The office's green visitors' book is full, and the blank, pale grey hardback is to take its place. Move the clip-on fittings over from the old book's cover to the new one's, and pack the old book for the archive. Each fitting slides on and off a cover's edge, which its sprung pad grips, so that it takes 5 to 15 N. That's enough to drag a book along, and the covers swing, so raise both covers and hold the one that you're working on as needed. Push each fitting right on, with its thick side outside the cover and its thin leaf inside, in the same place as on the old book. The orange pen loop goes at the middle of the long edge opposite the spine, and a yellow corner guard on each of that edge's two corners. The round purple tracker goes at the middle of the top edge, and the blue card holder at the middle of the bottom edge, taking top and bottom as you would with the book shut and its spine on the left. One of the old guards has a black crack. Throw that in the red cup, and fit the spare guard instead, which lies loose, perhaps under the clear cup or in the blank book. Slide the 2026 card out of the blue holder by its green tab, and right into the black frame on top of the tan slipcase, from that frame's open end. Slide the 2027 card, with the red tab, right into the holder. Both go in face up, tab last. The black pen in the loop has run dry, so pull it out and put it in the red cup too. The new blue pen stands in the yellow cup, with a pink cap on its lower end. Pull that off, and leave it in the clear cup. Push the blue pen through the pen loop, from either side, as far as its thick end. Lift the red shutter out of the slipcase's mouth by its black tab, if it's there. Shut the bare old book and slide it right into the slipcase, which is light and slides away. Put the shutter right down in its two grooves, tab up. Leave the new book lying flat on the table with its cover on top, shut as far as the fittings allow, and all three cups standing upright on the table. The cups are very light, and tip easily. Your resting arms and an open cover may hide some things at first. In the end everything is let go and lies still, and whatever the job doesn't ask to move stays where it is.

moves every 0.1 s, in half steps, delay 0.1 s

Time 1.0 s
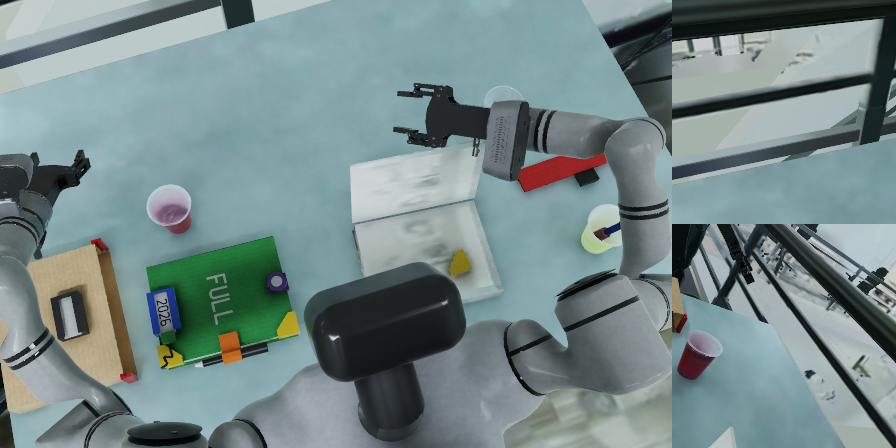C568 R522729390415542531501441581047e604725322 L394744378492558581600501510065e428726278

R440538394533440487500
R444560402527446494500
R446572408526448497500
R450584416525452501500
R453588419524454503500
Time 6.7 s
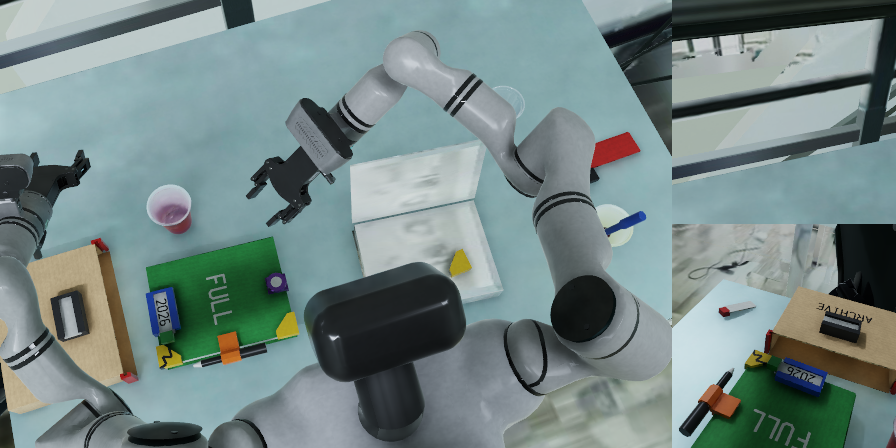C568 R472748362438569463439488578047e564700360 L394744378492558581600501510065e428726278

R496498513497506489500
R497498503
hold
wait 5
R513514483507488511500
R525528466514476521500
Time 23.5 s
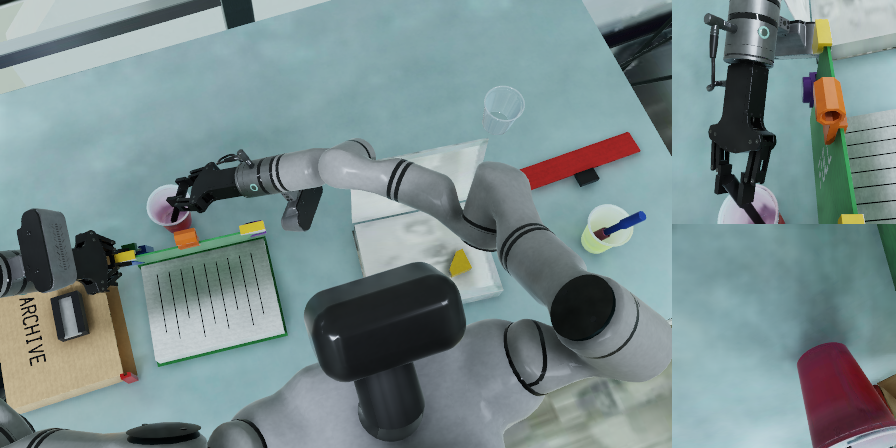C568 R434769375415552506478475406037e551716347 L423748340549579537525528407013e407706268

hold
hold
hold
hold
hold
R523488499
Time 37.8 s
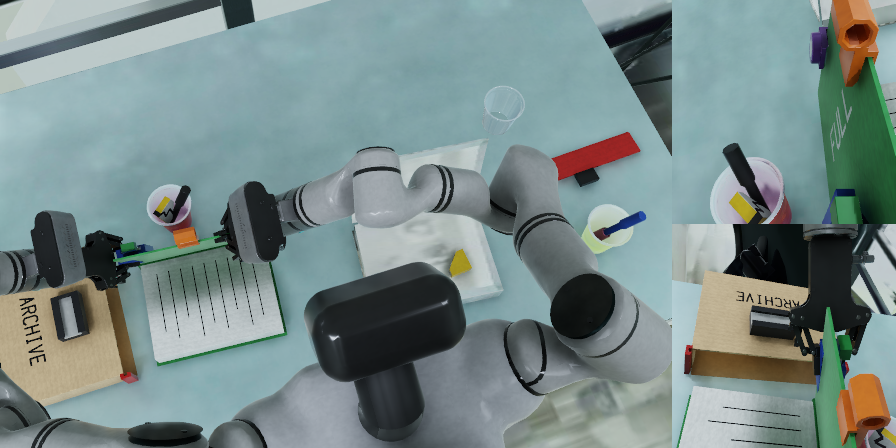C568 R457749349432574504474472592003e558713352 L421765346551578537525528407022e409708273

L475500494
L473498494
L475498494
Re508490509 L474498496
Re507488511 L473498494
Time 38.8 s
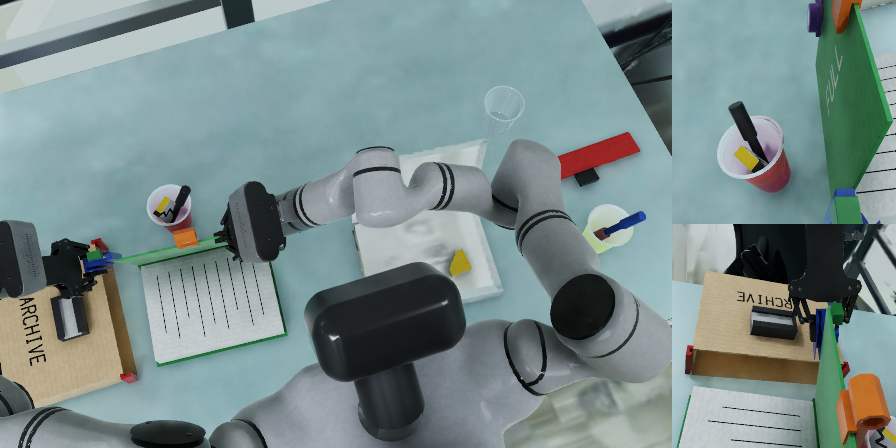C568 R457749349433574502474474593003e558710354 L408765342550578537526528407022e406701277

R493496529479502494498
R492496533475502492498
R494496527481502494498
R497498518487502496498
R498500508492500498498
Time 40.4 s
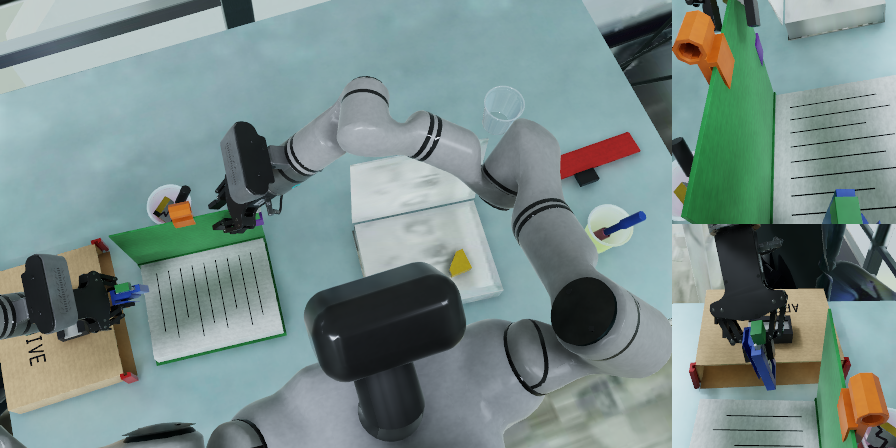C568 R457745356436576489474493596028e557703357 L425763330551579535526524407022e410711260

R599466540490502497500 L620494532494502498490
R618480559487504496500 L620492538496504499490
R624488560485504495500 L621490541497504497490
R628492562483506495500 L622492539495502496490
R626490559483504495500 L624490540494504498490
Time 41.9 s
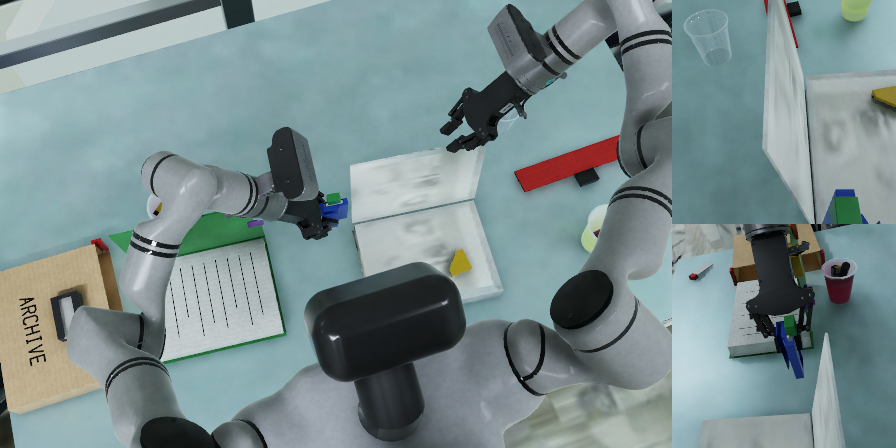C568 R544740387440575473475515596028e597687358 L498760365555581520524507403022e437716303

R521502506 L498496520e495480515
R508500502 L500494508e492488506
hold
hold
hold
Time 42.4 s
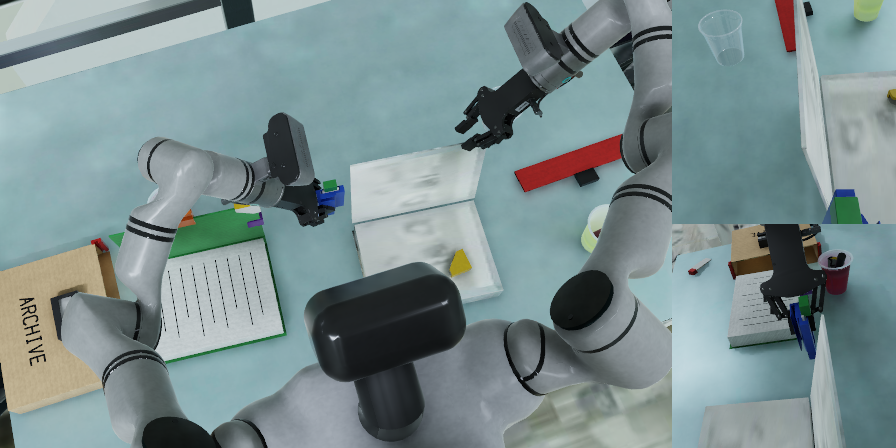C568 R548740388440576473476516596028e597686359 L497759369555581520525507403022e436713306

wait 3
R487518494
R474536490
R471542487496500501500
R472536487
R486522492
R497508495
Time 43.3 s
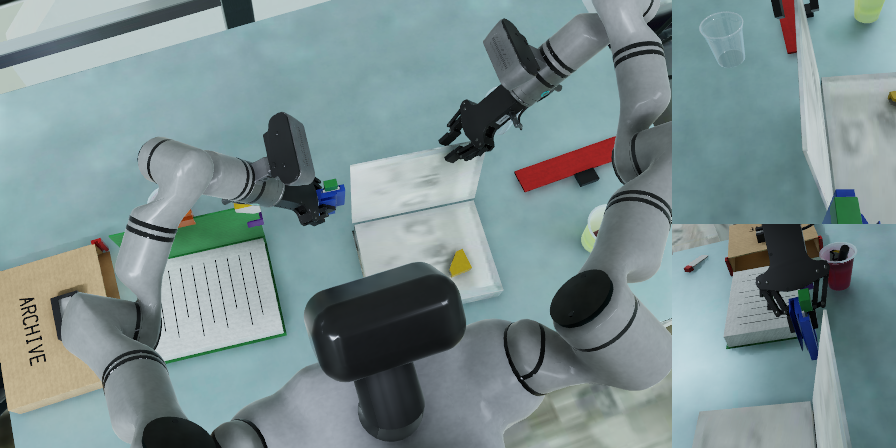C568 R543747386441575472476517596028e597691358 L497759369556581520525507403022e436713306

hold
hold
hold
R500502500500500500472
R499500502500500500472
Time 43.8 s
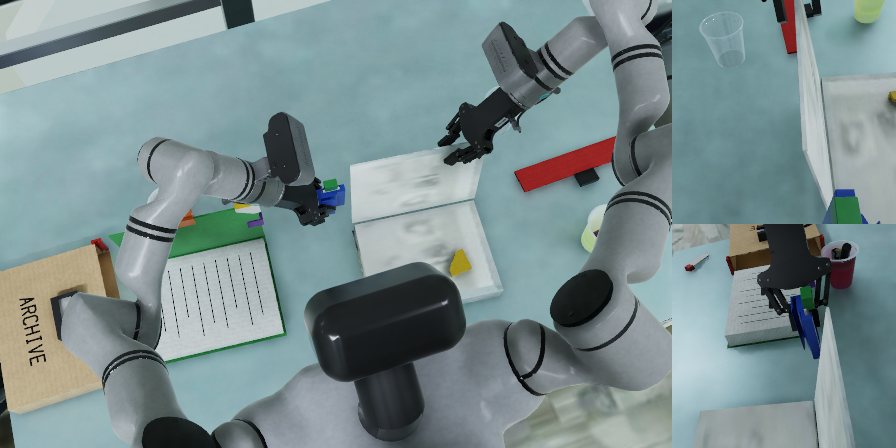C568 R543748386441575472476517596022e597692357 L497759369556581520525507403022e436713306

R500500500500500500484
R498500499
R498500501
R499502502
L502508501
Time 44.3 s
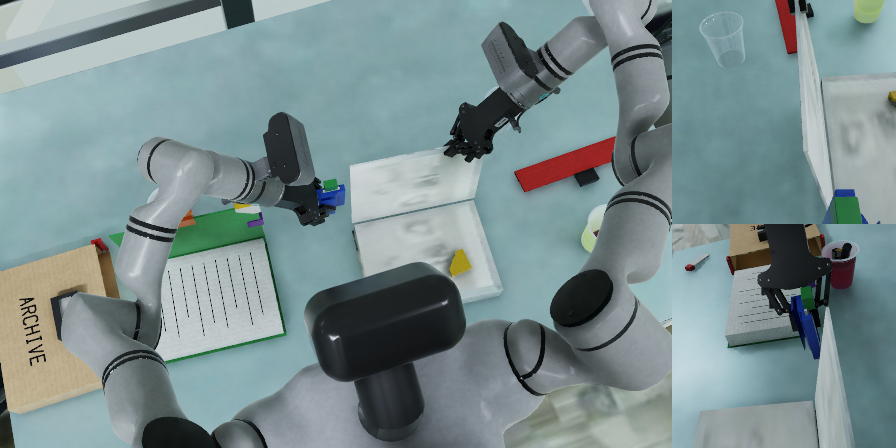C568 R543748386441576472476517596003e597692357 L497759369556581520525507403022e436713306

L504514499
L505520497
L505520497
R502500488510500503498 L505520497
R505498476519500506498 L503520497
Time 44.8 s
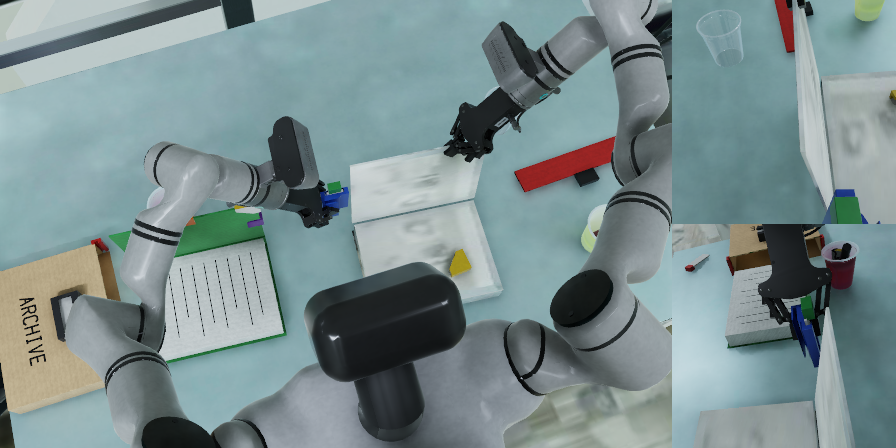C568 R542748385441576473476516596003e598693356 L499762369556580521524508403022e437714305

R512500466525502508498 L501514498
R514500462527502508498 L498508499
R513502471520502504498 L498504499e491492502
R511502478514502502498 L498504499e489492501
R506502487508500502498 L496502501
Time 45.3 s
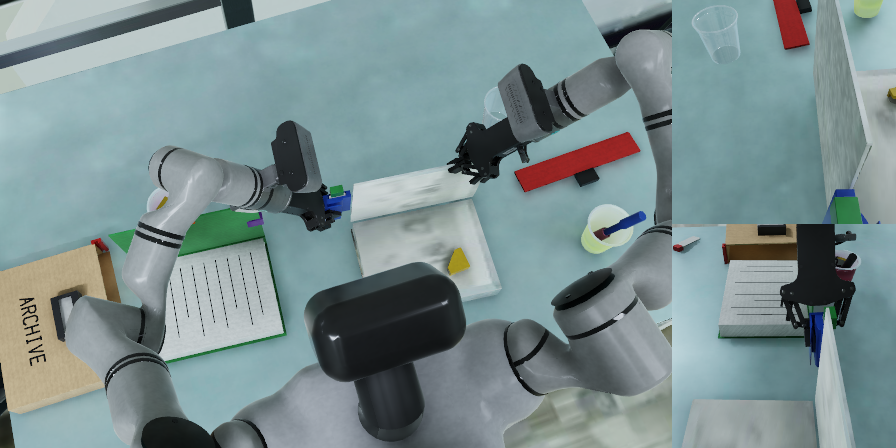C568 R544747378437576488476495597003e612702342 L499764368556580520525507403022e437715305

R504502495
hold
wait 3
L508500502
L513500506
L519500508
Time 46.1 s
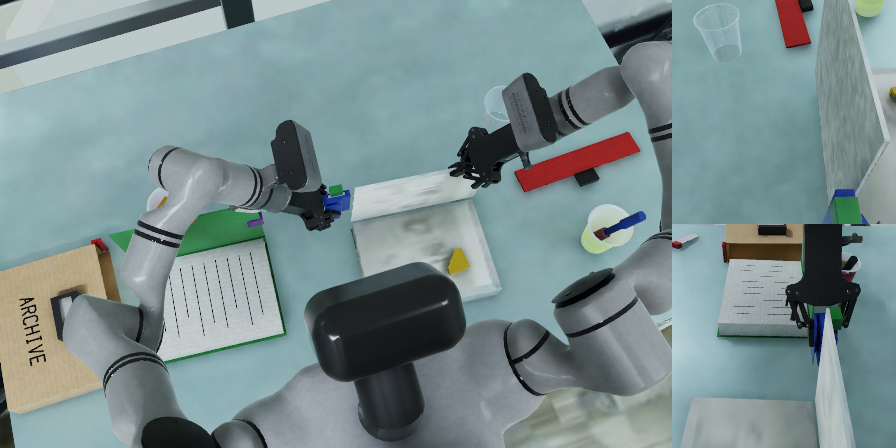C568 R544747377436576490476492597003e614703339 L500764369556581520525507403022e437714305

L519500508
L519500506
L518500503
L518500503
L519498506e503488511
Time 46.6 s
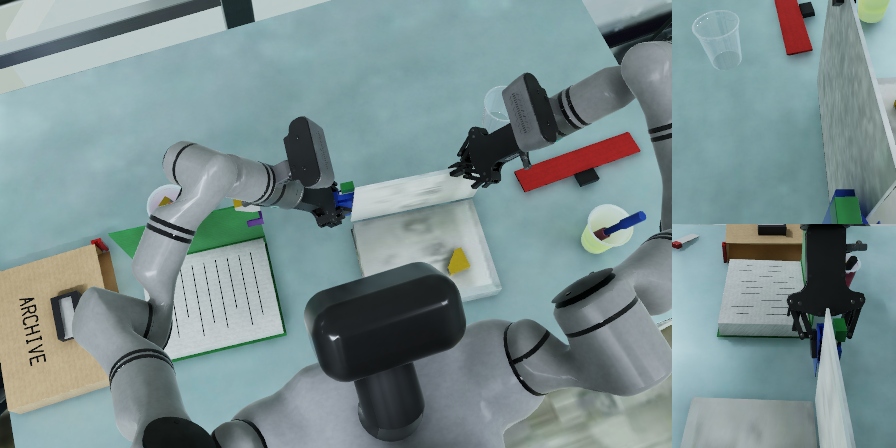C568 R544747377436576490476492597003e614703339 L504764370556581520525507403022e439713307

L519498506e501486511
L517496507
L517498505
L522498504
L524496505
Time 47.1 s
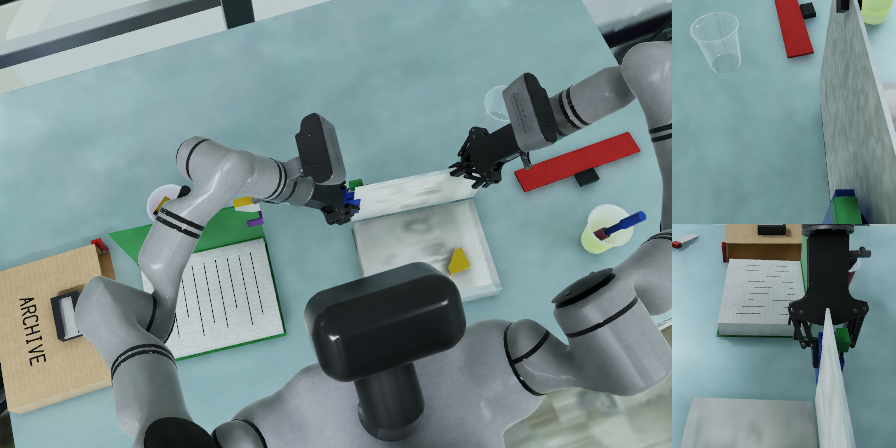C568 R545747377436576490476492597003e614703339 L507764371555581520525507403022e440712309

L520496504
L518496503
L518496503e498490508
L516496503e496488507
L516494503
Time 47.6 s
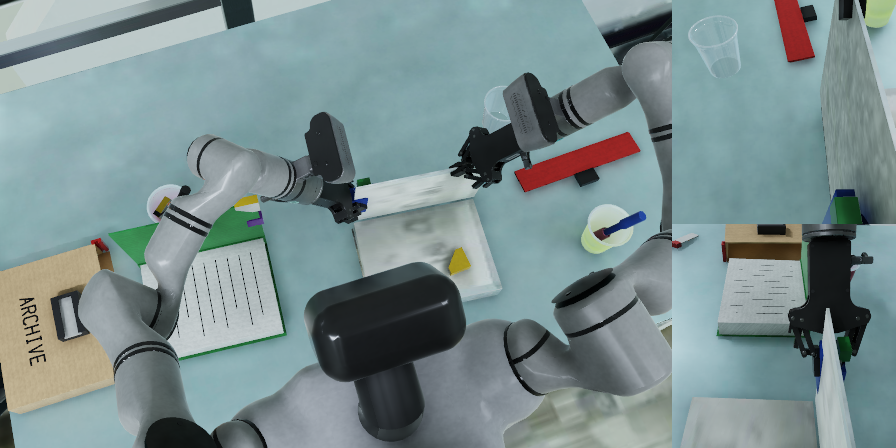C568 R545747377436576490476492597003e614703339 L510764372554581520525507403022e441711310

L500500500500500500490
hold
hold
hold
R499500498498500499538 L502500501500500500522
R499500498498500499538 L502500501500500500522
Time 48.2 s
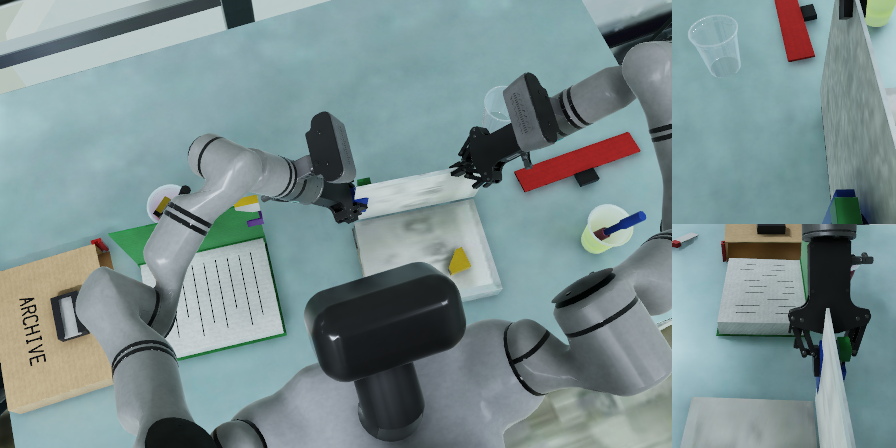C568 R545748377436576490476493597007e614703339 L510764372554582520525507403023e441710311

R498498501500500500529 L502500501500500500518
R495496503502500501510
R495496503
R495494503
R495496503
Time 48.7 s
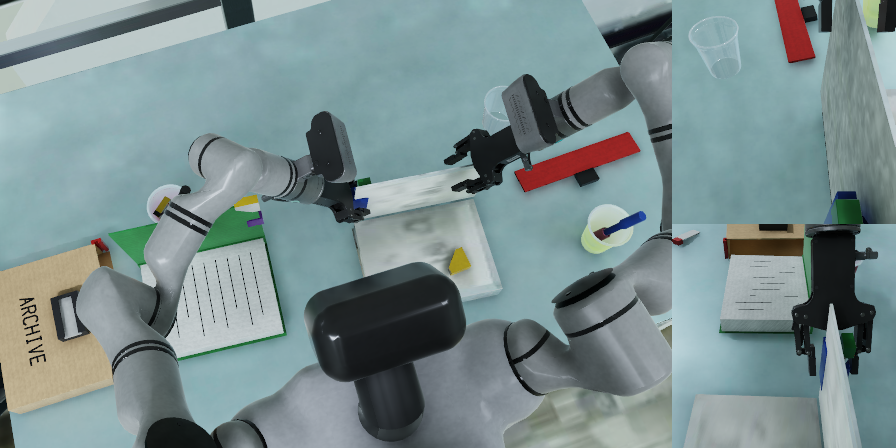C568 R545748376437577490476494597040e614703339 L510764372554581520525507403042e440710311

R495496503
R495496503
R497494503
R513474506 L487482494
R529456507 L474462490
R484454497501500498500 L453436490
R431458487502500494500 L437422487
R389468479506496494500 L420416488
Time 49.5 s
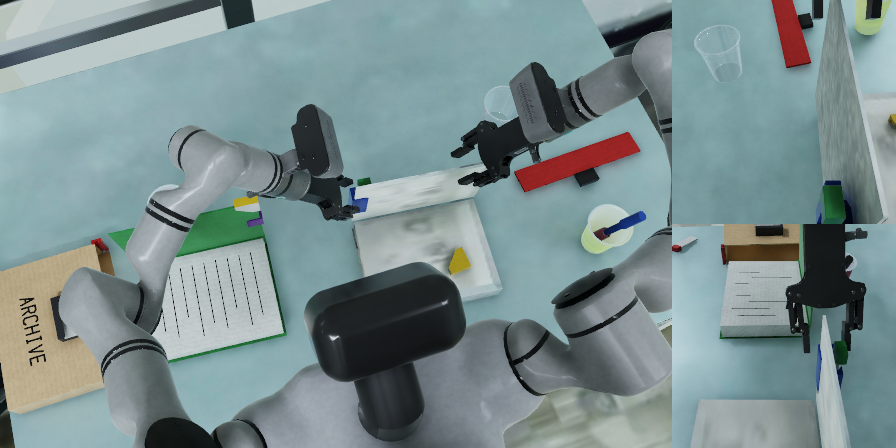C568 R544741376438578490478495597040e613700342 L504755370555581520525507403042e435706310

R373480476506496494500 L410416485
R366482474506494494500 L397430481
R365480476504494493500 L390444477501500498500
R363480475504496495500 L381462472
R362480473506496495500 L380470470499496496500
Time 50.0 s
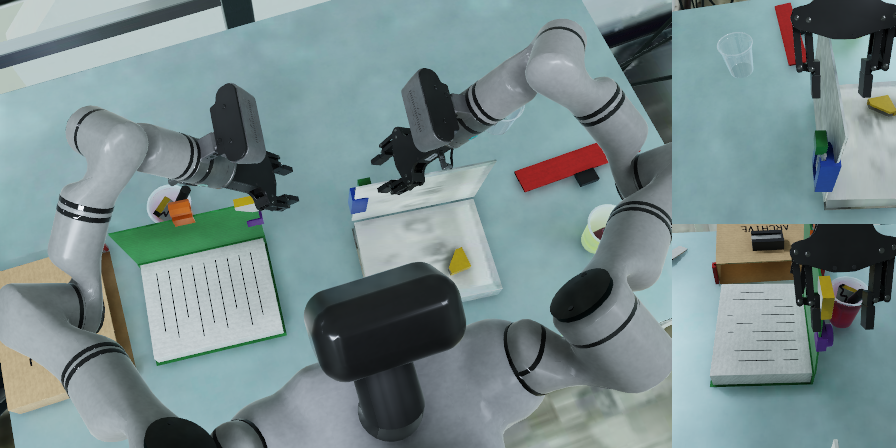C568 R513738370445583491477495597040e596697355 L480737365556581520524507403042e421697305

R363480469506494494500 L378474467
R363480471504494493500 L378476467499498498500
R363480471504496493500 L380476468499498496500
R362480466504496493500 L378476467
R366482466502496494500 L385490465499496496500
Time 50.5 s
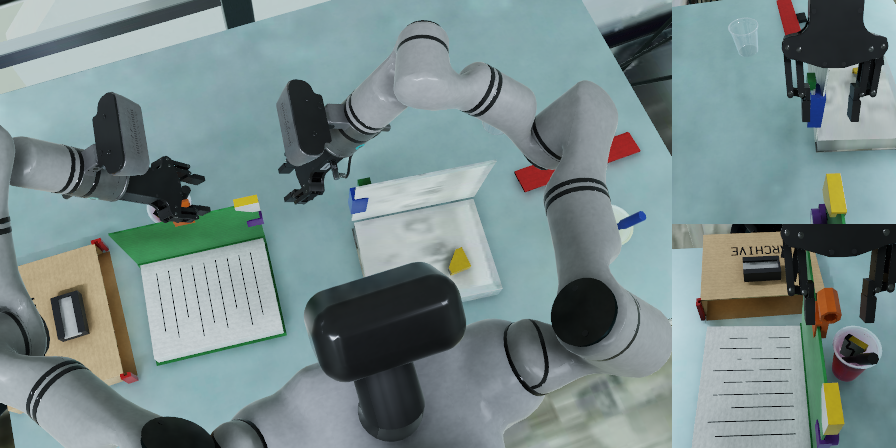C568 R479734364452587493476494597040e565688363 L449730357558579520524506403042e410690295

R368484466502498494500 L393504466
R388486470502498494500 L425532471499498496500
R405486469502496494500 L454552480
R433490480 L475550486
R451492481501498498500 L485538489499498498500
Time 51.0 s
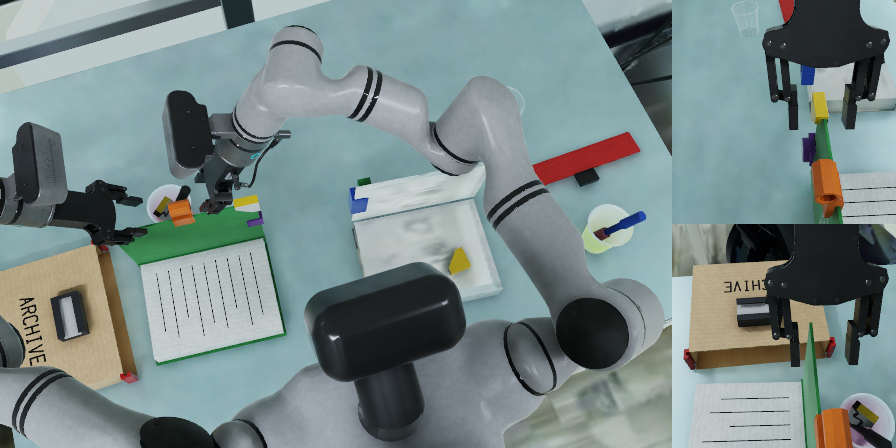C568 R452732359457590494475495597040e536677356 L430736351561577521525506403042e407686291

R474496490 L491518495
R488494490 L495506496
R497496495
R497496497
R497496497
R497496497
R497496497
R497496497
R497496497
R497496495
R499496498
R499498498
hold
R489518497 L515518507500500500486
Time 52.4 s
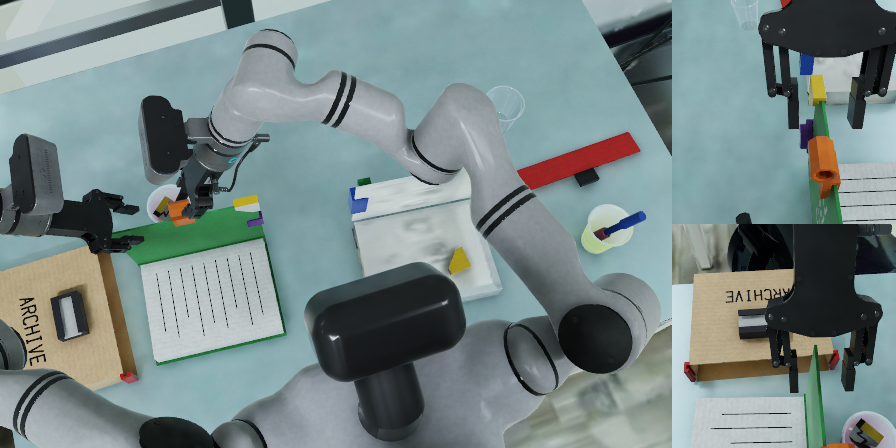C568 R447731357458590494475495597040e530674351 L428740350561576521526506404042e407688290

R478540496 L528536511500500500486
R478546496 L533540510500500500491
R481540494 L527536508
R489522497 L515522505
R497506497 L504510499
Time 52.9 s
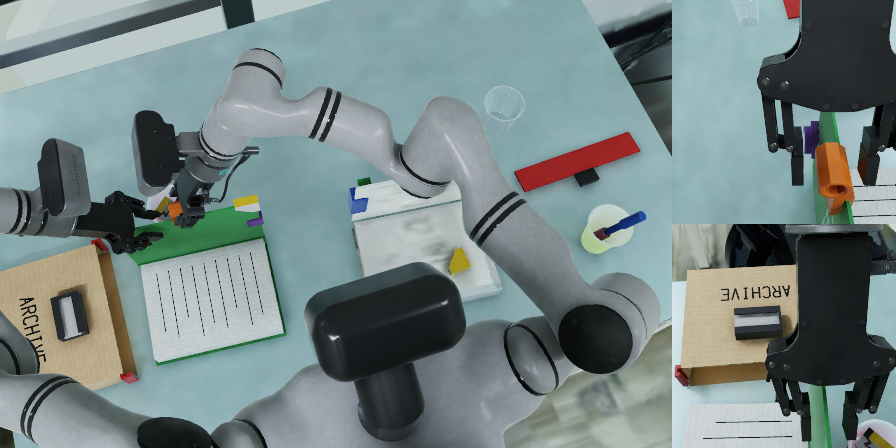C568 R443739356458590494475495597040e527677349 L434746352561576521526506404029e408694289

hold
hold
hold
R498500499502500501460 L500502500500500500471
R500500500502500501460 L500502500500500500471
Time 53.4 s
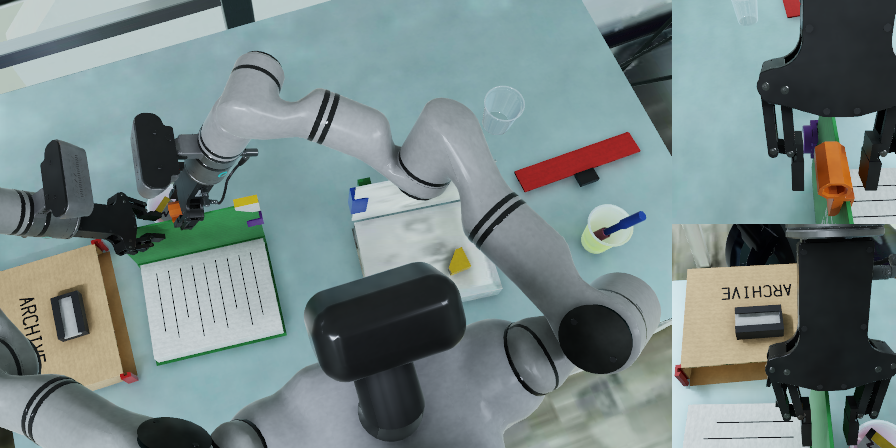C568 R443740356458590494475495597034e527678349 L434747352561576521526506404023e408695289

R499500502500500500474 L500500500500500500484
R502502501500500500482
R502502501500500500482
R502502501500500500482
hold
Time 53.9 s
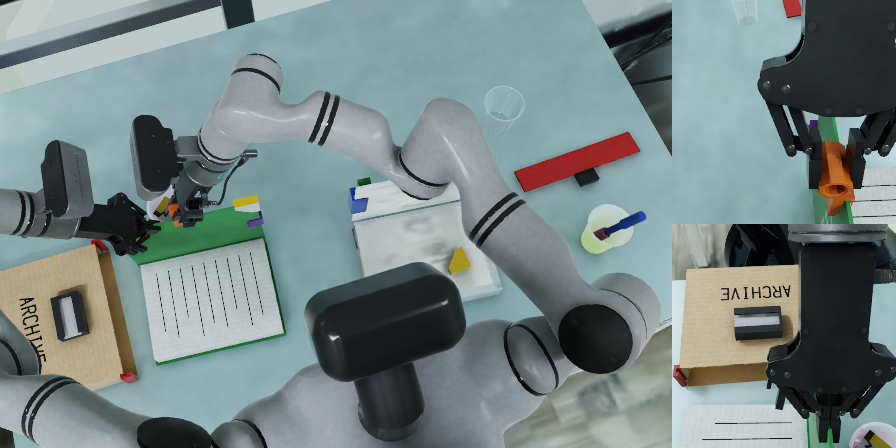C568 R442740356457590495474494596020e527678349 L434747352561576521526506404003e408695289

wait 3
R502492501 L499502502
R502484501
R500476500
R498474499
R497472497
R495470496
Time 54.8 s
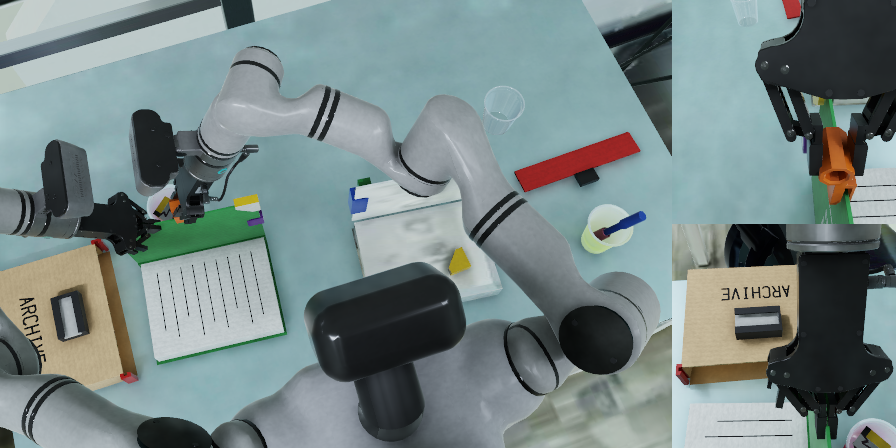C568 R443736356458591495475494597020e527676349 L434747352561576521526506404003e408695289

R497474497
R498478499
R498486499
R498494499
R499498498
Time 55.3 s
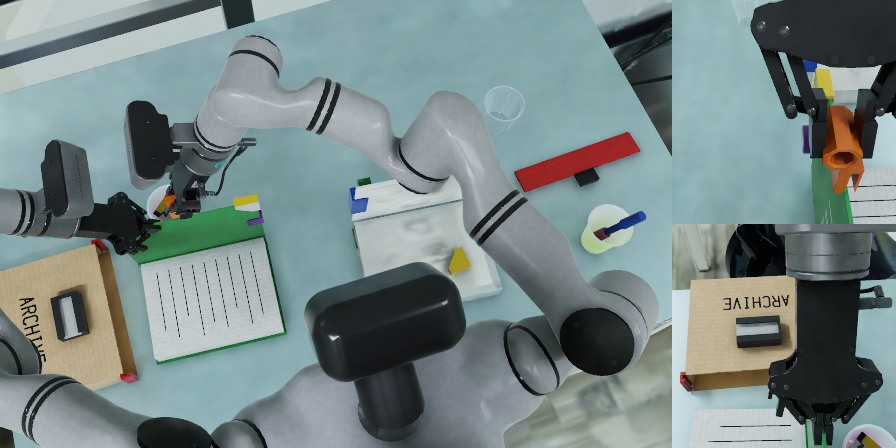C568 R443732356458590495475494597020e527673348 L434747352561576521526506404003e408695289

R499498498
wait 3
R521490500494494498490
R543484503486488498490
R578476513478484497490
R600470516472480496490
R614474524478486497490
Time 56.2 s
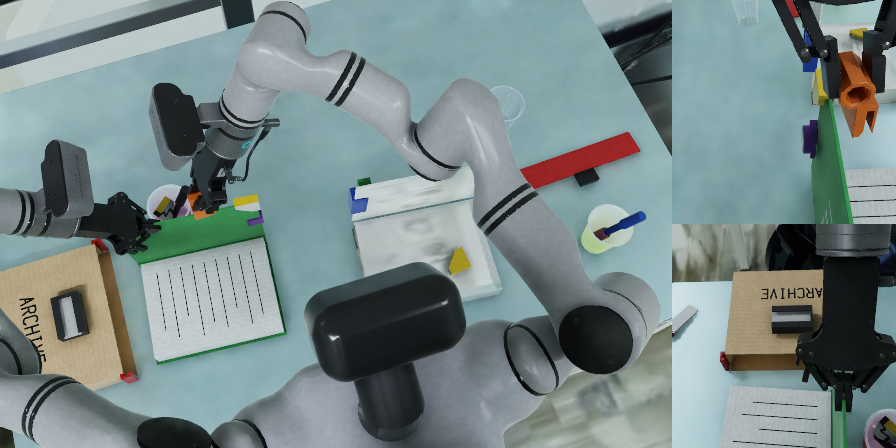C568 R455728356461590479463505593020e533672353 L434747352561576521526506404003e408695289

R618480523484492497490
R627496530494498498490
R624502533502504501490
R627512536510510501490
R624516538514514502490
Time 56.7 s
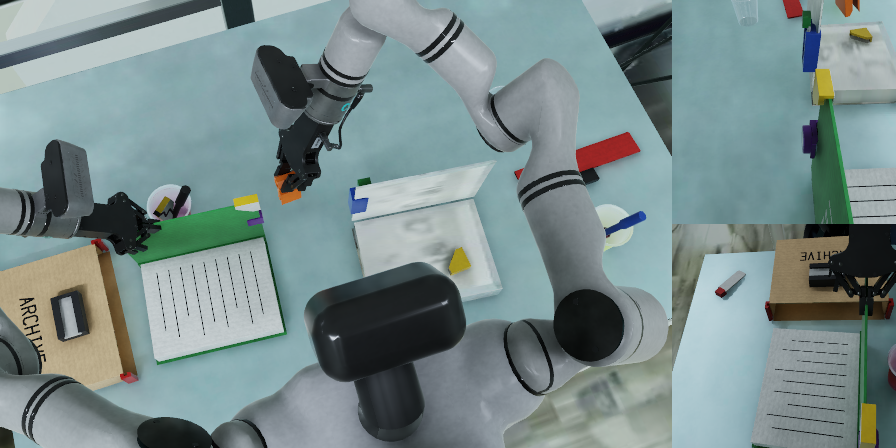C568 R485725362463588472459512591020e555678363 L434747352561576521526506404003e408695289

R625518536514514502490
R624520538515514500490
R621518535515514500490
R617518533514514502490
R600516528512512502490
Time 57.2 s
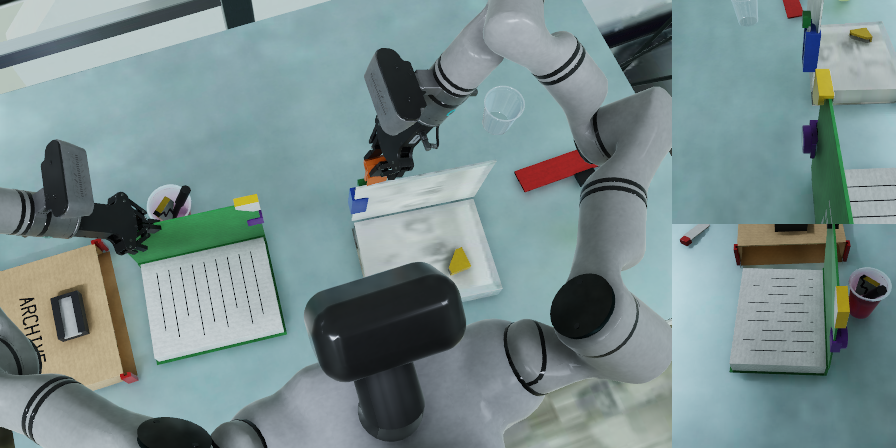C568 R516729371458590488470498595020e586687362 L434747352561576521526506404003e408695289

R585514524508512500490e586500463
R560508516506508502490e566494470
R544506513506506500490
R519502506
R506500502
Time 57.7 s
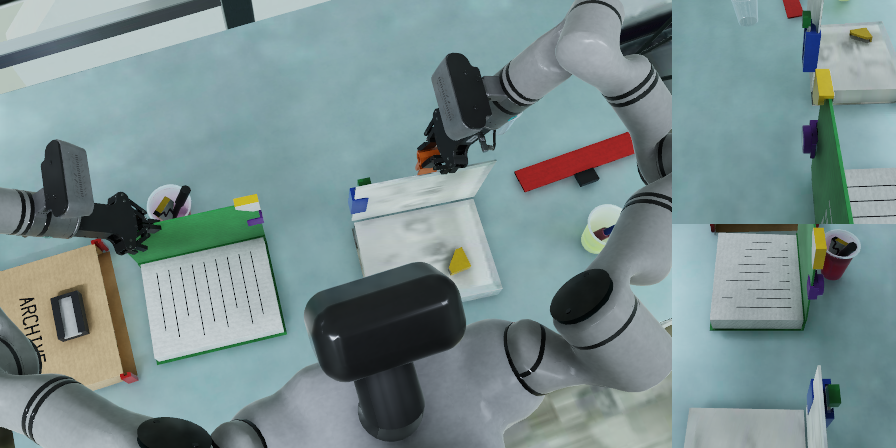C568 R533731375457590498476491597020e603688355 L434747352561576521526506404003e408695289

hold
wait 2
R498508499
R496516501498500499490
R498520501
R499518504
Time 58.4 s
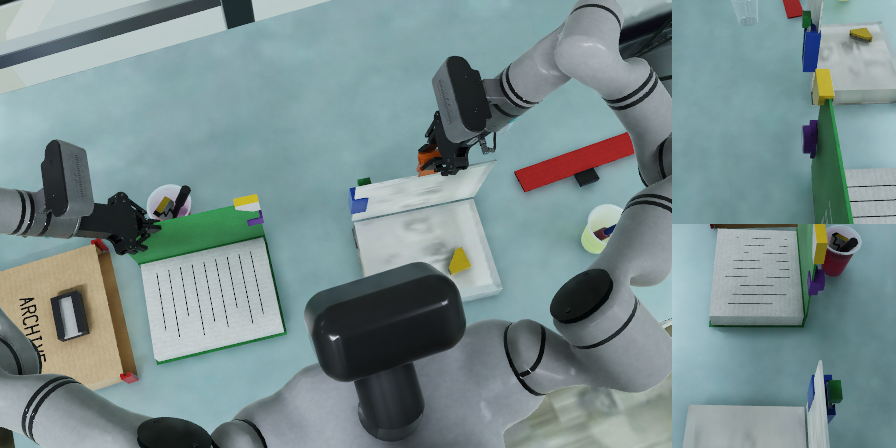C568 R533733375458591498476491597020e603689354 L434747352561576521526506404003e408695289

R499518502
R499520502
R499520502
R499520502
R499518502
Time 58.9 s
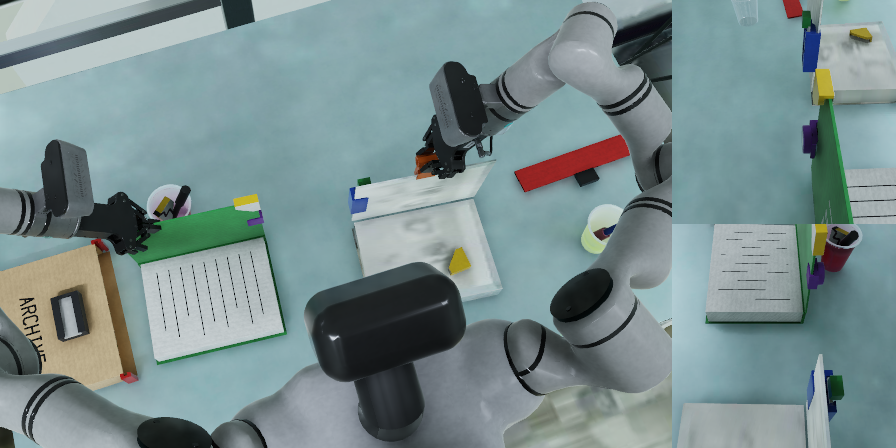C568 R532737376457590498477492597020e603692354 L434747352561576521526506404003e408695289

R501514502
R501510502
R501510502
R501510502
R501510502
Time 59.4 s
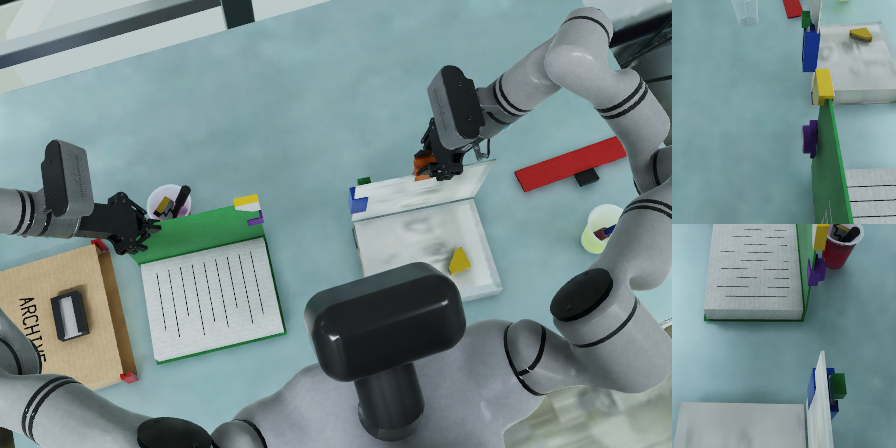C568 R532739376457590497476491597020e603693353 L434747352561576521526506404003e408695289

R501508502
R503510503
R503512503
R500500500500500500490
R500500500
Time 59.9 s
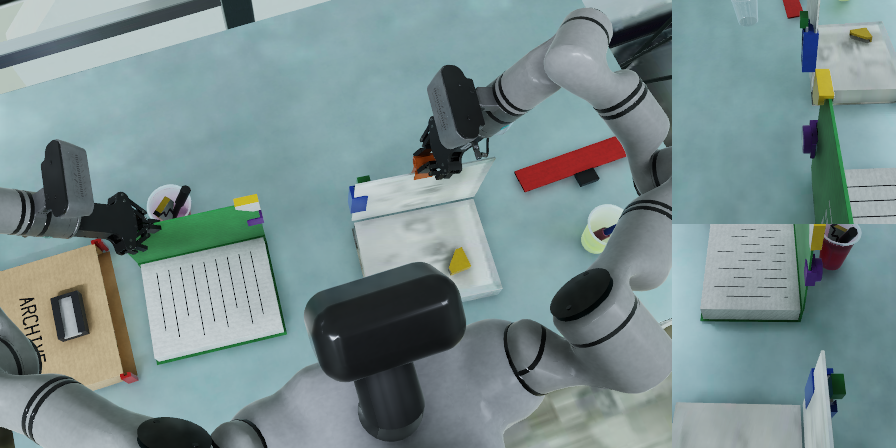C568 R532740377457590498476491597020e603694353 L434747352561576521526506404003e408695289

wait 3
R500502500500500500521
R500502500500500500521
R500500500500500500517
hold
hold
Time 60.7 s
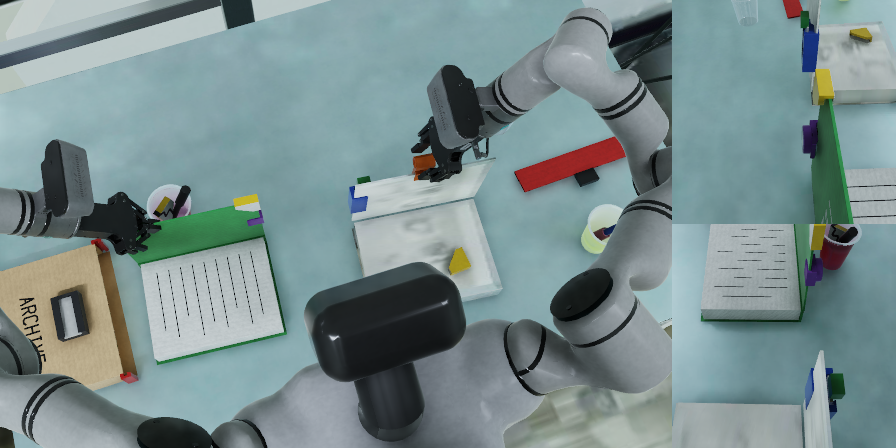C568 R532740377457590498476491597039e603693353 L434747352561576521526506404003e408695289

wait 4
R512478502
R523454501
R475458492499500504500
R426476482498498506500
R387496472497494510500
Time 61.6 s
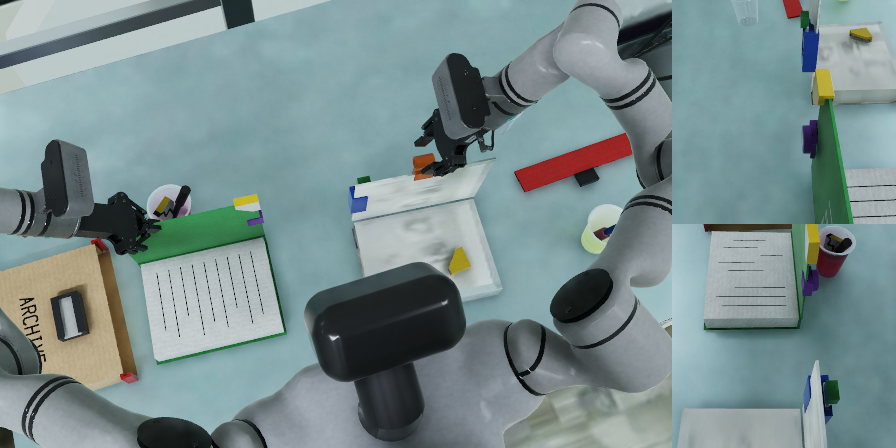C568 R530734376456590497477492597039e601691355 L434747352561576521526506404003e408695289

R371508469497496510500
R364514467497496511500
R364512467497494511500
R369514469495496509500
R370514467497496510500
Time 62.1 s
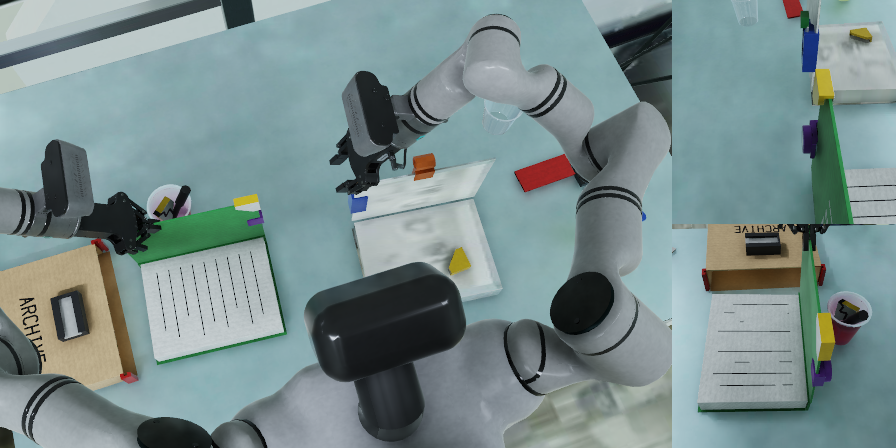C568 R495737368448585493476494597039e581695361 L434747352561576521526506404003e408695289

R390512471497496510500
R408508474496498507500
R434506484496500505500
R450504485
R475504492
